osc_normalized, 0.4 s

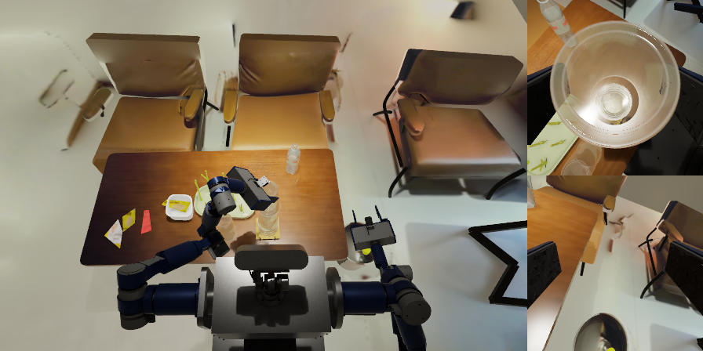R 392 -413 172, 93 -4 -38, 9 -95 31, 86. L 387 -3 378, 32 -49 -81, -83 -56 1, 73. Camera -138 11 1414, 50 0 -87, -1 -100 -1

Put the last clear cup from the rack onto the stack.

[0.000, 0.000, 0.000, 0.000, 0.000, 0.000, -1.00, -0.003, 0.004, -0.435, 0.000, 0.014, -0.001, -0.62]
